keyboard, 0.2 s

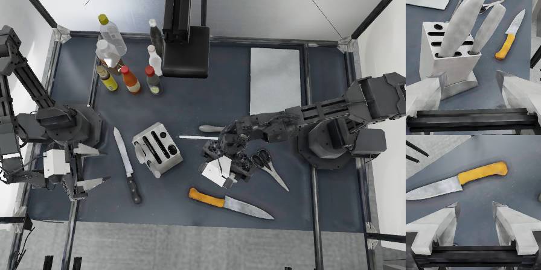R 52 830 99, -20 89 -41, -85 5 52, 40. L -268 760 117, 84 50 19, 21 2 -98, 61. Camera 1037, 0 96 26, 100 0 0

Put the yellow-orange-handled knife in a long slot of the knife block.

R> d3 f4 s2 i4 q7 j2 z5
